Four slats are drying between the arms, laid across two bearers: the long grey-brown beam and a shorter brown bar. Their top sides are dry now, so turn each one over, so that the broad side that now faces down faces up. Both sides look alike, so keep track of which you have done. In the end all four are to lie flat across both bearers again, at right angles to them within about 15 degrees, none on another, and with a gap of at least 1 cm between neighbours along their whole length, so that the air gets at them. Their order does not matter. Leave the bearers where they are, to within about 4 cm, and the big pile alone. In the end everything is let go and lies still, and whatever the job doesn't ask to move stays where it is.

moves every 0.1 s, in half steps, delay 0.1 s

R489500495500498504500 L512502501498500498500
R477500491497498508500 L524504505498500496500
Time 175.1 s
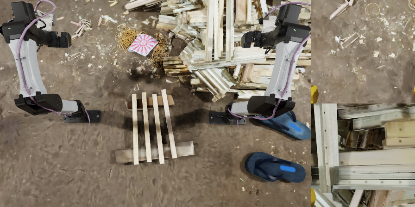C573 R613679377501588548600499499094 L392679376503588548600499495094

R450500478494494515500 L549510507495500489500
R425500468491492525500 L569518510492500485500
R425500464491492527500 L565520509491498487500
R420498455491494531500 L566522507489494487492
R417498449490494533500 L570522504489492487492
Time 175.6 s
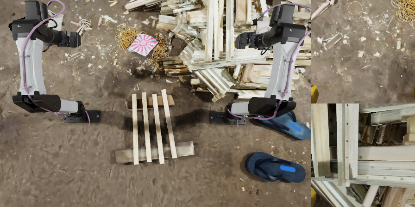C573 R603679374491589545600508503094 L405681377512589543599491491091

R405500445488494535500 L578524504490492485495
R425500454489496529500 L558520504491492489500
R427500454489496531500 L556520502489490491495
R425500452486496533500 L563520497489490491495
R412500444486494535500 L575524492487492491500
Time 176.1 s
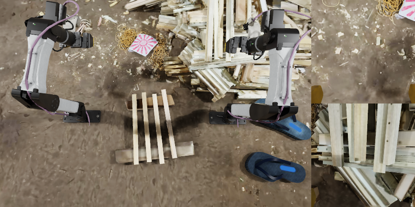C573 R589680367475588539597524508094 L420685377518591536598484492083

R429496454489496531500 L559520492491492493500
R431498452489496531500 L553522490489490493495
R427498452488496533500 L558524486489490495495
R415500447488494535500 L568528481487490495500
R430492458491496529500 L558526484488492497500
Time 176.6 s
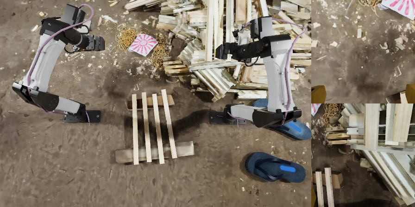C573 R574681357458586531591540511094 L435689372524593529597478492078

R432490462493498531500 L552526482488490499495
R428492460490496533500 L555526476488490499495
R419496451490494535500 L564530469486490500500
R434490461493496531500 L551526475488492501500
R436486463493498531500 L545528473488490501495
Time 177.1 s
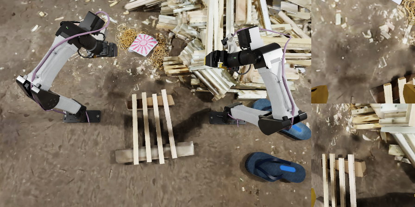C573 R561682348444580523583554513094 L449694366525595520597475494074

R432488460492498533500 L546530467490490503495
R421492449490494537500 L555532458488490503500
R436488461493496531500 L546526467490492503500
R437482465492498533500 L540528466489490505495
R432482462492498535500 L541532458489490507495
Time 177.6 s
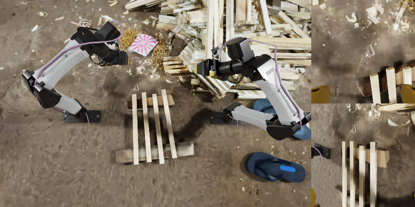C573 R550683340432571517573567513094 L459698358525596514597475497068

R425488450490496537500 L548536447489490509500
R440484463493498531500 L537530458491492507500
R441480467494502534500 L531532459491488509495
R437480465494502534500 L529532455493488509495
R431486452494498538500 L534538443491490511500
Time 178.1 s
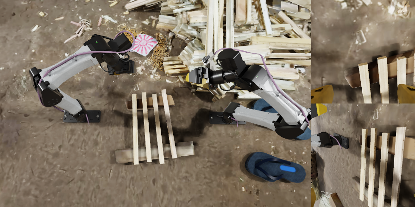C573 R538686328421561507561578512094 L468704347522597508598478500061

R443478468495502532500 L527532451493492509500
R445476472496504534500 L521534452493490511495
R439474465496504538500 L520536448495490513495
R435480449494500540500 L521540436494490515500
R448474464494504536500 L516536447495492513500
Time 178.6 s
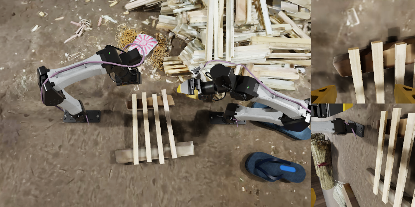C573 R528690315413549498548587511094 L475710334517598502598483500057

R447466468494506538500 L509536451496490514495
R446464462493506542500 L506538446498488516495
R441472447491502543500 L507544434498490518500
R452472463492502537500 L504536446498492516500
R452466465492504539500 L497538449500490516495
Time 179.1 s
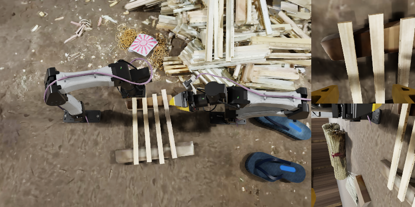C573 R520692305407537492536593509094 L479715322512599499599488501053

R450464456489504543500 L494540447502488516495
R448468442489500545500 L493546439502490520500
R459466455490502539500 L492542447502492518500
R465456470490506537500 L488538460504490517500
R472448479490506537500 L483534470506490515500
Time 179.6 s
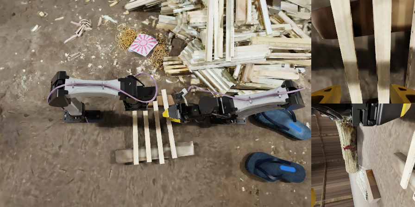C573 R512696294404524487523597506094 L480722309505600497600495502048

R478456480492504533500 L483532474506492515500
R482468482493504527500 L484530478506494515500
R488468485493502523500 L484526482506494515500
R489468489494502521500 L483522488507494513500
R492470495494502517500 L482518496507496513500
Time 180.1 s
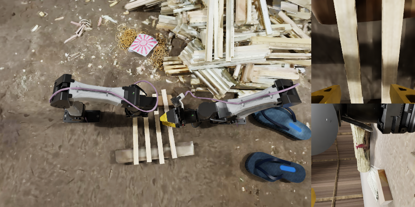C573 R508693289402511487511599503094 L480727302501600498600499505048

R495476493494502515500 L482518498507496513495
R495480491495502513500 L482520500507496513495
R493484487496502514500 L480522496507498513500
R493486487497502512500 L478522496506498515500
R495484493497502512500 L480518500507498513500
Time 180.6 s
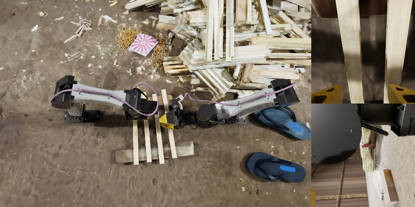C573 R506693287401507486507600502094 L479729300499600499600501506044

R498482498497502510500 L481514504507498511500
R500482502497502510500 L483510508505498511500
R500484502497502508500 L483508508505498511500
R500486502497502506500 L483506508505498511500
R500488500497502506500 L483506506505498509500
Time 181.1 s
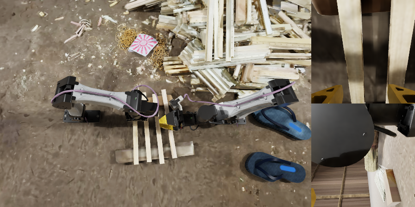C573 R506692286401505486504600501094 L479730300497600499600503506044

R500488500497502506500 L483506506505498509500
R500488500497502506500 L483506508505498509500
R500488500497502506500 L483506508505498511500
R500488500 L483506508505500511500
R500490500 L483506508505500511500
R500492500 L483506506505500511500
R500494500 L483506506505500511500
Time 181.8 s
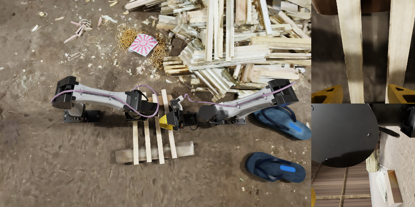C573 R506691286401503487503600501094 L479730300498600499600502506044

R500494500 L483506508505500511500
R500494500 L483504508505498511500
R500494500 L483504508505500509500
R500494500 L483504506505500511500
R500494500 L483504506505500511500
R500496500 L483504508505500511500
L483504508505498509500
L483504508505500509500
L483504506505500511500
L483504508505500511500
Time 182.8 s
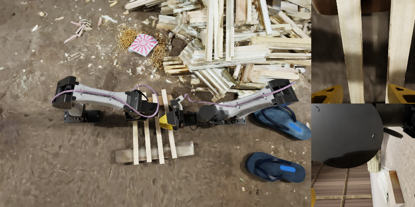C573 R506691286401502487502600500094 L479730300498600499600503506044

L483504508505500509500
L483504508505500509500
L483504508505500511500
L481510508509498509500
L481514510513498509500
L479524508511498509500
L477530506509498509500
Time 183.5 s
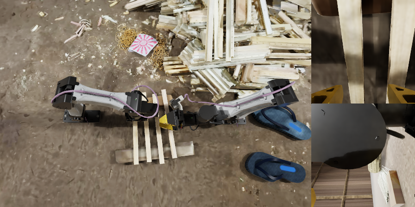C573 R506691286401502487502600500094 L479731300497600500600503507044

L477534508507498509500
L479534508507498509500
L483532508505500507500
L485532506506500505500
L487534507506500503500
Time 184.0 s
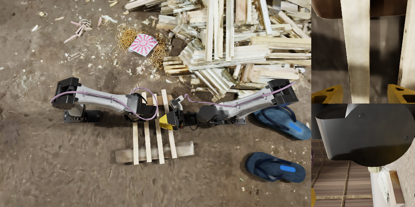C573 R506691286401502487502600500094 L477737300496600501600504507044

L491532507506500503500
L491534507506500501500
L489536507506500501500
L483532506508500505500
L481522508507500507500
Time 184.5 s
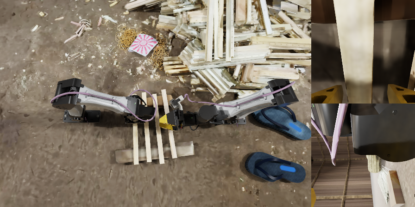C573 R506691286401502487502600500094 L476743300498600501600502507044

L485512508507500507469
L483508508505498509469
L483506508505498509484
L483506508505498509490
L483506508505498509490
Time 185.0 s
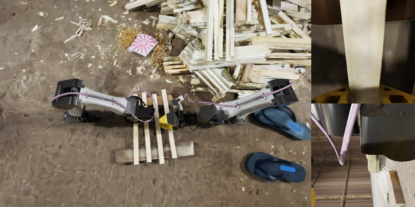C573 R506691286401502487502600500094 L476744300498600502600501507024

L483506508505498509490
L477494510507498511490
L471482509506498515490
L477458510507500509490
L489434509506500501490
L509418507506500481490
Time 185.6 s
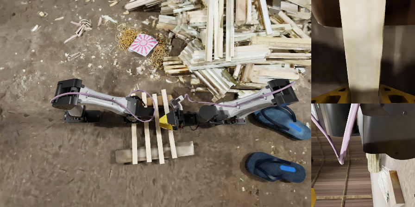C573 R506691286401502487502600500094 L473743300494600503600506508024

L522408504506500464490
L524410503505500452490
L526420503506500448490
L524434505506498446490
L526440505506498444490
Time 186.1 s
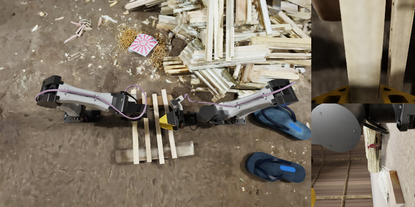C573 R506691286401502487502600500094 L476728301520598506598480508024

L530438503506498442490
L534434504507498438490
L540430504507498436490
L542428505507498436490
L546424503505498436490
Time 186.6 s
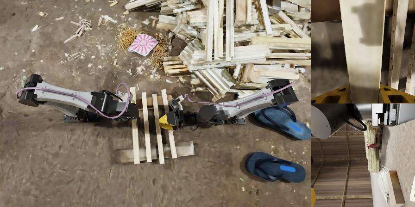C573 R506691286401502487502600500094 L477721301546588509588454507024

L548422503505498434490
L548418503505498432490
L548414503506500430490
L550408503506500428490
L550404503506500426490
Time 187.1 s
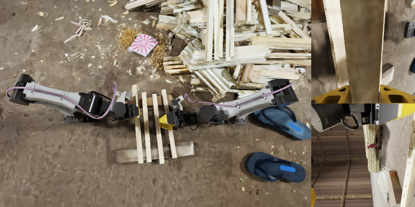C573 R506691286401502487502600500094 L481714302571569511569428506024

L550398501506500424490
L550394501504500424490
L548388501504500422490
L544382501505500420490
R496502500 L540382502505500418490
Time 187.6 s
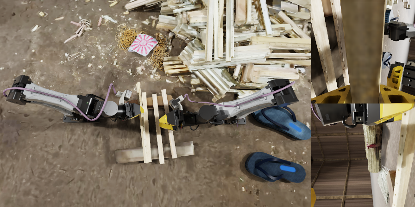C573 R506691286401502487502600500094 L488707302590542512542409504024

R490506497 L536380504505500418490
R477514493 L530396503504500426490
R465518492 L524412503505500436490
R457512491 L516432504503500452490
R457496491497500508500 L511444505504500466490
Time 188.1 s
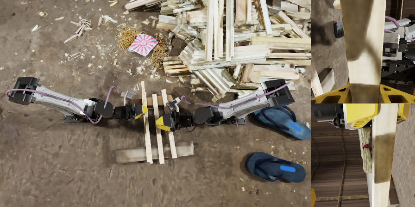C573 R502698285401507487507600501094 L493702302598514512514401501024

R463476492496500514500 L508450505503500474490
R464460494496500516500 L504454502502500478490
R468460495496500516500 L502458502502500480490
R470464497496500514500 L500460502502500482490
R472468497497500512500 L502460502502500484490
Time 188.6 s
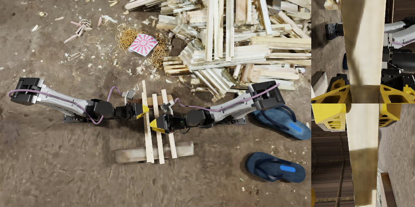C573 R496701284401506487506600501094 L494701302599508512508400501024

R478470498497500510500 L502462502502500484490
R478470498499498510500 L502462502502500484490
R476470497499498508500 L502462502502500484490
R476472497499498508500 L500462502502500484490
R482472498499498508500 L500462502502500484490
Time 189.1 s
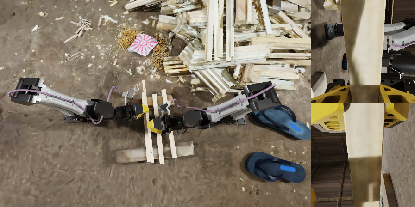C573 R494701283401505487505600501094 L494701302599508512508400501023

R488476501499500506500 L500466502502500486490
R490476501499500506500 L500470502501500488490
R490476501499500506500 L500470502501500488490
R490476499499498506500 L500470502501500488490
R490476499499498506500 L500470502501500488490
R490476499499498506500 L500470502501500488490
R490476499499498506500 L500470502501500488490
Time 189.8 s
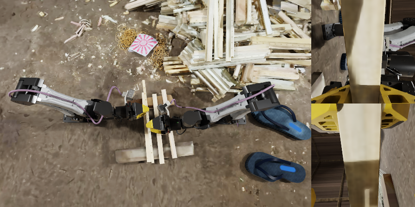C573 R493700283401505487505600501094 L494699302599506512506400500023

R490476499499498506500 L500474502501500490490
R490476501499500506500 L500480500501500492490
R490476501499500506500 L500484500
R490476501499500506500 L500488500
R490476499499498506500 L500490500
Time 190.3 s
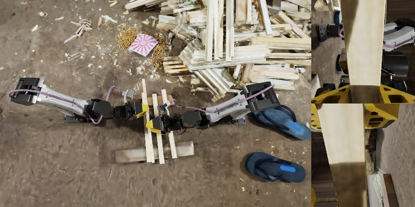C573 R493700283401505487505600501094 L494697303599503513503400499023

R490476499499498506500 L500490500
R492482499 L500492500
R494488501 L500492500
R494488501 L500492500
R494488501 L500492498
R494488501 L500492498
R494488501 L500494498
R494488501 L500492498
R494490501 L500492498
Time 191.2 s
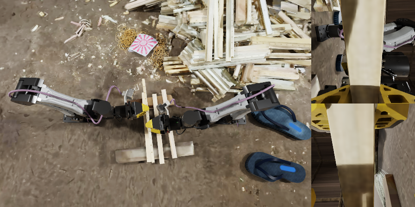C573 R492698283401503487503600500094 L494697303599502513502400499023

R496494500 L500494498
L500494498
L500494498
L500492498
R500498498500498500460 L500494498
R500498498500500500460 L500494498
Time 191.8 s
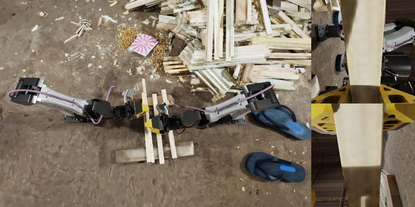C573 R492698283401503487503600500086 L494697303599502513502400499023

R500498500500500500460 L500494498
R500500500500500500460 L500494500
R500500500500500500466 L500494498
R500500500500500500485 L500494498
R500500500500500500490 L500494498
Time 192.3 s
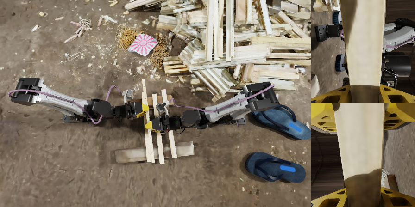C573 R492697283401502487502600500023 L494697303599502513502400499023

R500500500500500500490 L500494498
R500500500500500500490 L500494498
L500494500500500498533
L500494500500500498533
L500496498500502498521
L500498498
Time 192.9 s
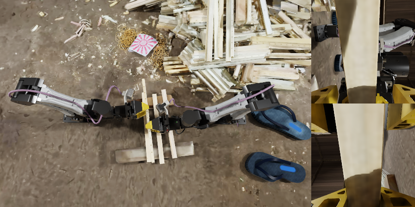C573 R491698283401503487503600500023 L494696303599501513501400500054

hold
hold
R504500500 L486502498500500502538
R508502501500500502490 L474500497500500502538
R508528501501500494490 L452494497500500504520
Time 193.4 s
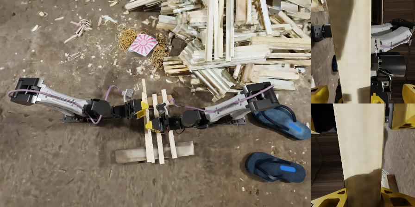C573 R491698283401503487503600500023 L494694303599499513499400500082

R506552501502500486490 L438498497501500508500
R502580500505500470490 L440494497502500514500
R498600500507500456490 L449492503502498518500
R496598500508500445490 L465494504504498523500
R492586499508500441490 L477484506504498523500
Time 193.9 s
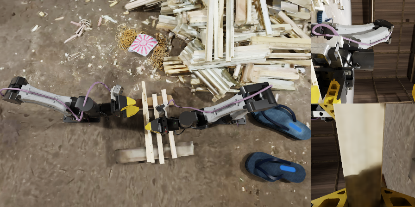C573 R491706283402515487515599503023 L482684303599493513492400501092

R490572501509502439490 L485484504504500519500
R492574501509502435490 L491490505504500519500
R498584504509502433490 L496504502504500517500
R504588504510502431490 L500508500502500514500
R510588505510502431490 L500512500503500512500
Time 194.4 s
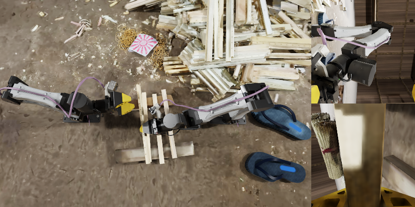C573 R485715281413548488547588508023 L479677304599497513497400500092

R511584505510504431490 L502510500501500510500
R515580506510504431490 L502506500501500508500
R521578508510504431490 L502504500501502506500
R527578511512504431490
R533576512512504431490
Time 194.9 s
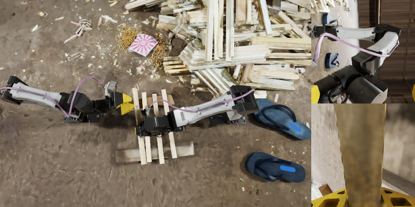C573 R481723281432573491572569511023 L479678304599499513499400500092

R539576512512502429490 L500502496
R545574513512504429490 L500502496
R551572514512504427490
R559570514512504425490
R557566514512504427490
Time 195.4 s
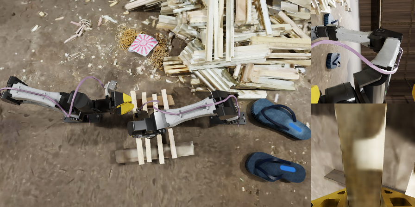C573 R479734280463593496592537514023 L479678304599500513500400500092

R559562516512504429490
R551558514511504439490
R547554513510504447490
R541546511509504459490
R537540510507502469490
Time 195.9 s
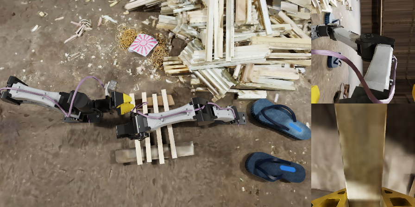C573 R477742280485599498598515514023 L479678304599501513501400499092

R537530512507504477490
R535524512506504481490
R531518511506502483490
R531518511506502483490
R531518511506504483514
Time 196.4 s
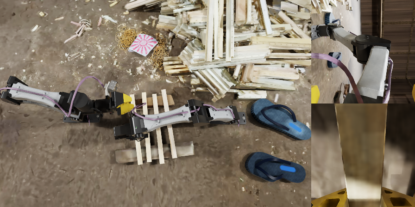C573 R478744280490599499598510514023 L479678304599501512501400499092

R533516512506504483513
R533516512506502485510
R533516512506504485500
R535518512506504483500
R533518512506504483500
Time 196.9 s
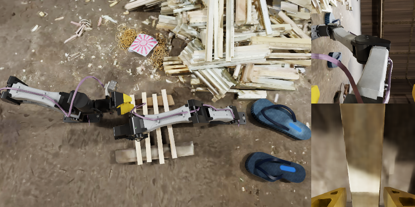C573 R477744280489599499598511514035 L479678304599501512501400499092

R531510511506502485500
R529502511505502487500
R533490512506504485500
R537478512506504483500
R541466512506504483500
R547466515506504481500
R551456516506504479500
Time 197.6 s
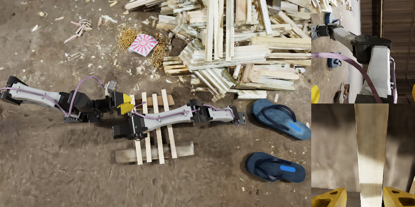C573 R477739280488599499598512514035 L479678304599501512501400499092

R549436515506504483500
R551436514505506487500
R563456517504506484500
R580484521504508478506
R584486521504508480506
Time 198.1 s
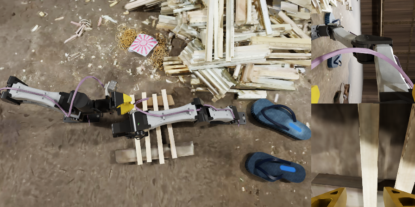C573 R479729280488599499598512514036 L479678304599501512501400499092

R567482517504508486500
R549490513503506490500
R541502511503506492500
R545512513503504488500
R539510510503504490500
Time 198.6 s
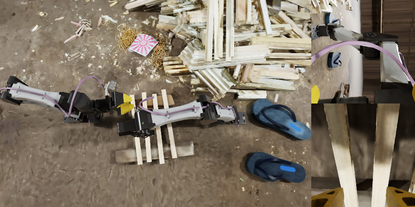C573 R487730282493600500599507512040 L479678304599501512501400499092

R531504509503504492500
R531502509503504494500
R531498509503504492500
R533498510505504490500
R533498512505504490500
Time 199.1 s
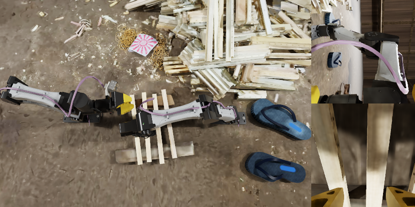C573 R488733282495600500599505512040 L479678304599501512501400499092

R535498512505504490500
R535496512505504490500
R533490512505504490500
R531486509505504492500
R531486509505504492500
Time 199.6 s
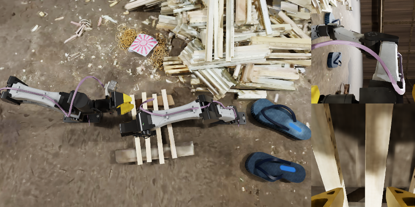C573 R488735282495600500599505511040 L479678304599501512501400499092

R531486509505504492500
R531486509505504492500
R533486512505504490500
R529488511505502492500
R525494509505502492500
R521500508505500492500
R519502508505500492500
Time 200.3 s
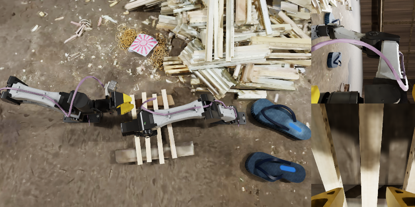C573 R490733283496600500599504510040 L479678304599501512501400499092

R517500508505500492500
R517502508505500492500
R517500508505500492500
R517500508505500492500
R517500508505500492500
R515500508505500492500
R515500508505500492500
R515500508505500494500
R513500507505500494500
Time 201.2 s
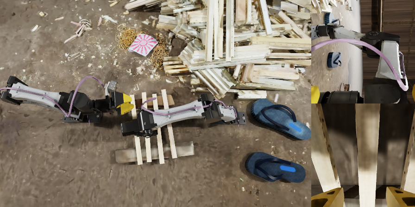C573 R491733283497600500599503510040 L479678304599501512501400499092

R513500507505500494500
R513500507505500494500
R513500507505500494500
R513500507505500494500
R511500507503500494500
R510500505
R506500505
R502500502
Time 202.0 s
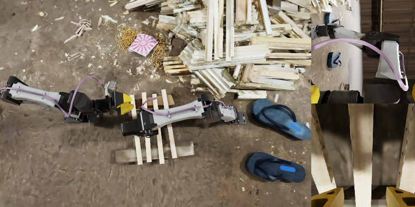C573 R492733283499600501599501510040 L479678304599501512501400499092

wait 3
R494506501504502502500
R486510502503502506500
R480522500503502506500
R476534497501502506500
R482544498
